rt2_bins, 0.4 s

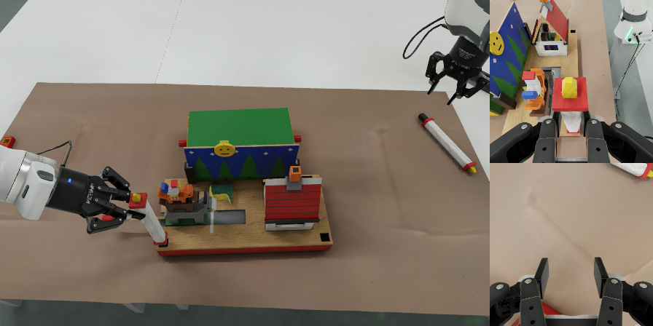R 625 -495 263, -1 0 -100, -71 -70 1, 51. L 281 218 245, 8 -74 -67, -100 -8 -3, 27. Camera -2 -10 827, 57 2 -82, 4 -100 0

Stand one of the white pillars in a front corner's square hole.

0 128 128 128 128 128 128 106 128 128 120 128 128 128 255
